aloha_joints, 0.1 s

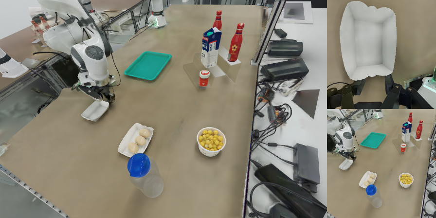R joints -31 -5 1 -167 -16 142 79, 145 193 30, -2 -36 -93, -6 -93 36, 44. Camera 539 841 642, -55 -34 -76, -41 91 -11
[-0.541, -0.087, 0.011, -2.914, -0.279, 2.477, 1.370, 0.68]

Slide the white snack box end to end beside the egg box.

[-0.595, -0.039, -0.041, -2.852, -0.343, 2.473, 1.312, 0.68]
